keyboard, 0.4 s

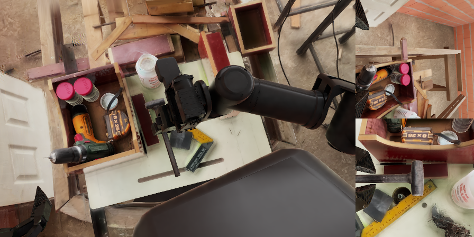R -39 800 133, -24 97 -8, 92 25 29, 20. L -343 628 -14, -12 58 80, 99 2 14, 95. Camera 923, 0 98 20, 100 0 0

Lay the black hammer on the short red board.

R> a15 f21 s6 x20
